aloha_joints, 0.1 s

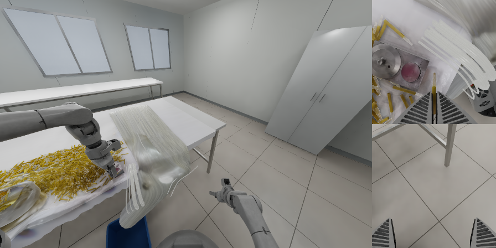R joints -67 1 1 -102 0 -54 0, 444 -223 -203, 50 1 -87, -1 -100 -2, 119. L joints -35 81 96 -104 -80 79 -7, 415 433 59, -1 0 -100, -41 -91 1, 5. Base. Camera 57 24 644, 84 -1 -54, 0 -100 1
[-0.610, 1.414, 1.684, -1.807, -1.389, 1.384, -0.124, 0.04, -1.177, 0.019, 0.009, -1.780, 0.000, -0.949, 0.005, 0.99, 0.000, 0.000, 0.000]

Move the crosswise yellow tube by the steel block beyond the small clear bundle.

[-0.615, 1.382, 1.684, -1.735, -1.530, 1.386, -0.001, 0.01, -1.177, 0.019, 0.009, -1.780, 0.000, -0.949, 0.005, 0.99, 0.000, 0.000, 0.000]
